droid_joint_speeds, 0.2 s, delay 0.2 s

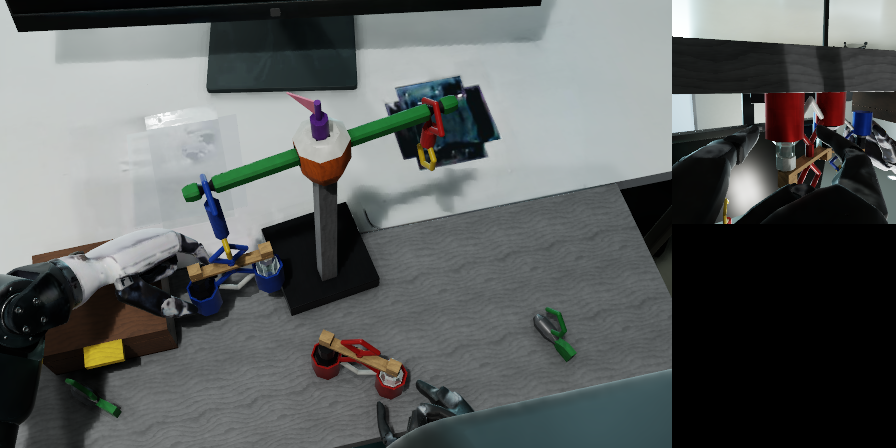R joints -17 -39 65 -21 -142 3 -1, 313 -43 32, 93 28 -26, -29 96 0, 44, tips 3 83 174, 4 149 186, -7 91 119, -27 92 121, -46 95 119. L joints -45 39 -26 24 5 -14 -48, 471 168 81, -41 -60 -69, 83 -56 0, 40, tips 14 98 165, 16 162 170, 22 103 108, 41 105 108, 58 110 104. Camera 107 80 868, 47 -10 -88, -20 -98 0

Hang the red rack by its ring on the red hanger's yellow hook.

[-0.07, 0.05, -0.02, 0.12, 0.05, 0.02, -0.05, 0.48, 0.000, 0.000, 0.000, 0.000, 0.000, 0.000, 0.000, 0.000, 0.000, 0.000, 0.000, 0.000, 0.000, 0.000, 0.000, -0.18, 0.08, 0.03, 0.22, -0.13, -0.11, -0.16, 0.33, 0.000, 0.000, 0.000, 0.000, 0.000, 0.000, 0.000, 0.000, 0.000, 0.000, 0.000, 0.000, 0.000, 0.000, 0.000]
